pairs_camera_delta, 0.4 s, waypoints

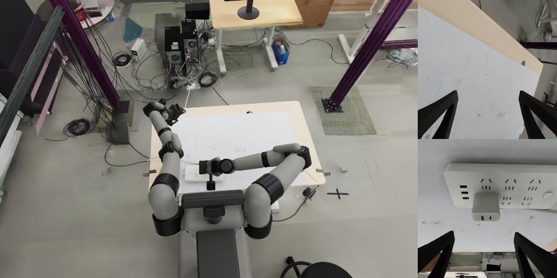R 10 149 1264, 0 14 99, -100 0 0, 69. L -161 -134 1388, 52 -4 85, 65 -64 -42, 73. Camera 1300, -1 -50 -86

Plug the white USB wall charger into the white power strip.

R: position x=+0 y=-2 z=-2 rotation rx=+0.2 ry=+0.0 rz=-0.2 grip=+1 | L: position x=+0 y=+0 z=+0 rotation rx=-0.3 ry=+0.3 rz=+0.1 grip=+1
